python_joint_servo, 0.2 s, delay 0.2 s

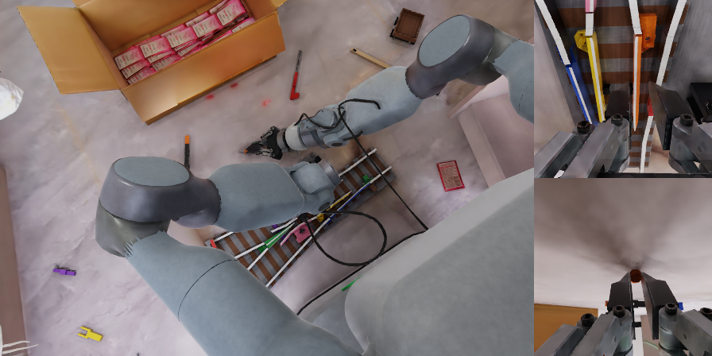R joints -10 77 -102 51 -99 -20 -1, 481 49 12, 41 65 -64, -84 54 0, 10. L joints -5 -74 103 -95 107 -33 15, 252 -30 69, 1 -24 -97, 100 5 0, 16. Camera 151 199 1089, 21 -14 -97, -55 -84 0
right.servo_j([-0.172, 1.342, -1.788, 0.892, -1.720, -0.353, -0.018])
right.gripper.move(0.010)
left.servo_j([-0.092, -1.295, 1.804, -1.662, 1.867, -0.571, 0.265])
left.gripper.move(0.016)

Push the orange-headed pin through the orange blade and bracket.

right.servo_j([-0.141, 1.326, -1.780, 0.953, -1.689, -0.295, -0.039])
right.gripper.move(0.000)
left.servo_j([-0.108, -1.264, 1.816, -1.690, 1.881, -0.561, 0.262])
left.gripper.move(0.017)
